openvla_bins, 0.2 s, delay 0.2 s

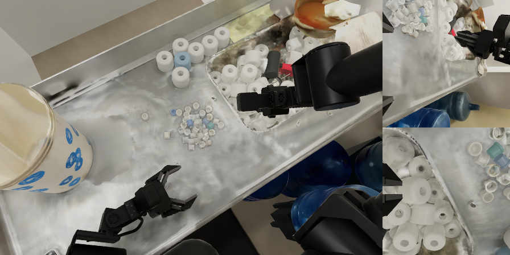R 209 -75 771, -20 -3 98, -8 -100 -4, 11. L -13 148 666, 79 -31 54, 50 83 -25, 79. Camera 880, 0 -33 -94

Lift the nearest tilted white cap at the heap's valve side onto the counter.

128 128 128 128 128 128 25 127 132 129 128 134 127 192
